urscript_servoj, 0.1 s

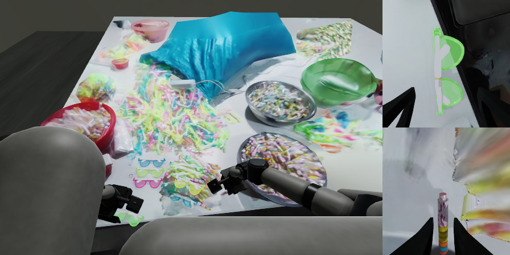R joints -12 28 -46 -82 -54 9 -63, 425 -102 12, -4 9 -99, 91 41 0, 23. L joints -7 71 -44 -102 -27 0 -47, 324 302 57, -6 -16 -99, -96 27 1, 69. Torso joints 600. Base. Camera 61 58 757, 70 0 -71, 0 -100 0
servoj([-0.2026, 0.4803, -0.8022, -1.4257, -0.9371, 0.1573, -1.0955]) # right
rq_move(191) # right
servoj([-0.1148, 1.2426, -0.7714, -1.7837, -0.4787, 0.0012, -0.8140]) # left
rq_move(60) # left
set_torso([0.600])
set_base([0.000, 0.000, 0.0000])

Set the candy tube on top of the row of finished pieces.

servoj([-0.2022, 0.4791, -0.8011, -1.4248, -0.9389, 0.1573, -1.0869]) # right
rq_move(220) # right
rq_move(57) # left
set_base([0.000, 0.000, 0.0001])
